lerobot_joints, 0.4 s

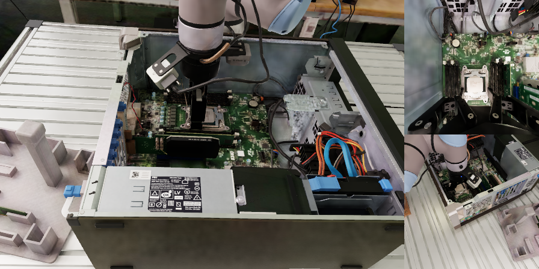R joints 53 -99 145 -137 -88 54, 330 -73 33, 1 1 -100, 100 0 1, 66. Camera 810 -105 492, -67 7 -73, 2 100 8
{"j1.pos": 52.9, "j2.pos": -98.7, "j3.pos": 144.9, "j4.pos": -136.8, "j5.pos": -88.0, "j6.pos": 53.5, "grip.pos": 75}

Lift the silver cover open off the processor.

{"j1.pos": 53.0, "j2.pos": -98.5, "j3.pos": 144.8, "j4.pos": -136.6, "j5.pos": -88.0, "j6.pos": 53.6, "grip.pos": 74}
